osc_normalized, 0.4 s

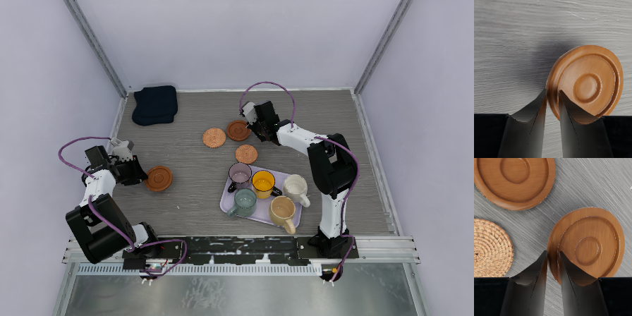R 451 -90 78, 64 27 -72, 63 -72 29, 12. L 255 365 74, 60 -25 -76, -2 -95 30, 15. Camera -172 -19 962, 49 3 -87, 0 -100 -3

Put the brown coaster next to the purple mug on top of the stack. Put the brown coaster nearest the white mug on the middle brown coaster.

[0.025, 0.260, -0.009, 0.006, -0.001, 0.118, 1.00, 0.000, 0.000, 0.000, 0.000, 0.000, 0.000, 1.00]
